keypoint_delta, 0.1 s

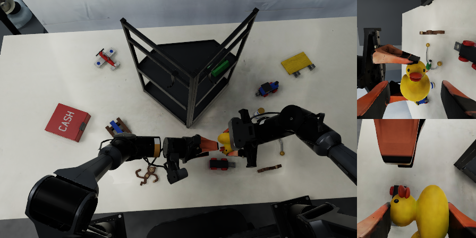R 147 741 167, -54 84 -6, -4 4 100, 62. L 83 723 146, 95 33 3, -32 94 -7, 61. Camera 874, -1 95 31, 100 1 0

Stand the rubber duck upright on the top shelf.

R499497496498499508497499487 L500500500501496500499504500
